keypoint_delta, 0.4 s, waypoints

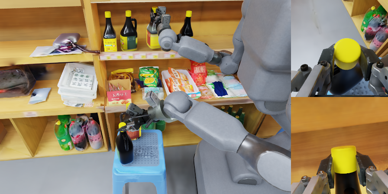R 49 284 1235, -21 -27 94, 98 -1 21, 31. L -117 627 595, -79 59 18, 22 -1 98, 31. Camera 870, -1 61 79, 100 1 0

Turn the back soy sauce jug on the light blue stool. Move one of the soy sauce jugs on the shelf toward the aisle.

R482499556473500479408500476 L484500458550501554545500624
